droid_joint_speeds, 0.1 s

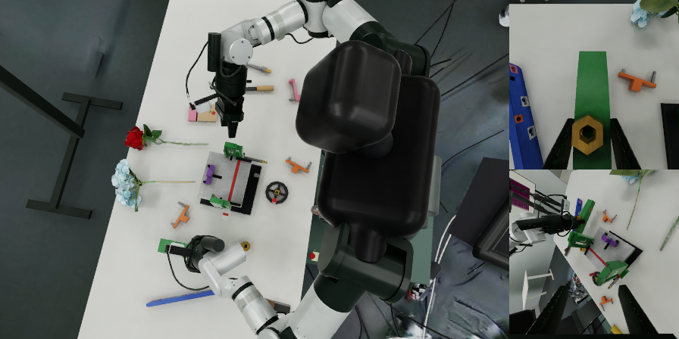R joints -51 -60 35 -100 -103 64 -87, 348 -91 284, -6 71 -70, 48 -59 -65, 69. L joints -29 54 -38 -95 23 48 37, 391 298 88, 49 1 -87, 3 -100 0, 46. Camera 198 234 1250, 5 -22 -97, -98 -22 0

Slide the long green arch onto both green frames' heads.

[0.15, -0.10, -0.20, 0.42, -0.58, 0.16, 0.35, 0.20, 0.00, 0.00, 0.00, 0.00, 0.00, 0.00, 0.00, 1.00]
